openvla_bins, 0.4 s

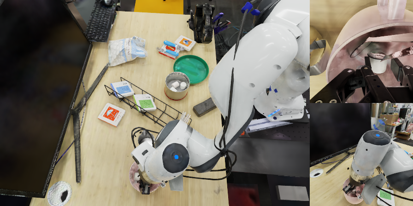R -54 284 766, -30 45 84, -3 88 -48, 37. Camera 854, 0 -46 -89

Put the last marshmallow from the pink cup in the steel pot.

128 128 128 128 128 128 105
